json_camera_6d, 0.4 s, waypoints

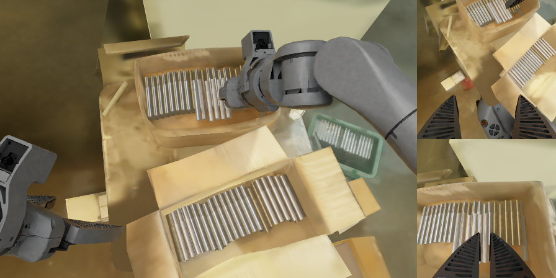R 47 -98 782, -24 -4 97, 97 -6 23, 19. L -200 125 554, 20 19 96, 92 31 -25, 119. Base. Camera 1508, 3 -32 -95
{"right": {"position": [0.047, -0.098, 0.782], "rotation": [-0.053, -0.997, -0.051, 0.970, -0.064, 0.234], "gripper": 0.019}, "left": {"position": [-0.200, 0.125, 0.554], "rotation": [0.347, -0.931, 0.110, 0.916, 0.312, -0.251], "gripper": 0.119}, "base": [0.000, 0.000, 0.000]}

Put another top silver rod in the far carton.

{"right": {"position": [0.050, -0.077, 0.714], "rotation": [-0.113, -0.993, 0.031, 0.942, -0.097, 0.321], "gripper": 0.018}, "left": {"position": [-0.200, 0.125, 0.555], "rotation": [0.347, -0.931, 0.110, 0.916, 0.312, -0.251], "gripper": 0.119}, "base": [0.000, 0.000, 0.000]}
